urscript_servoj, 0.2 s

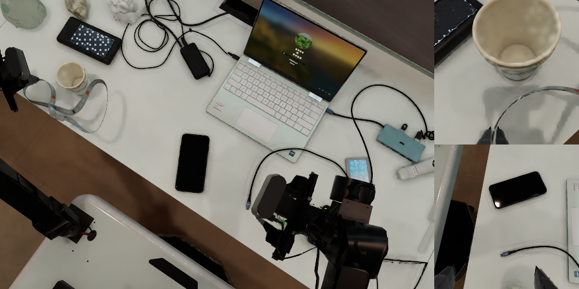R joints 18 103 119 -94 -40 -74, 297 -97 283, -6 65 -75, 100 8 -2, 60. L joints 64 118 95 -72 43 106, 272 594 96, 58 -35 -74, -61 -79 -10, 3. Camera 208 -34 1007, 19 12 -97, 53 -85 0
servoj([0.3193, 1.7992, 2.0745, -1.6469, -0.7024, -1.2847]) # right
rq_move(81) # right
servoj([1.1123, 2.0583, 1.6658, -1.2509, 0.7541, 1.8469]) # left
rq_move(246) # left

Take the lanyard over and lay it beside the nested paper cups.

rq_move(79) # right
servoj([1.1018, 2.0871, 1.5939, -1.1309, 0.7516, 1.8298]) # left
rq_move(255) # left
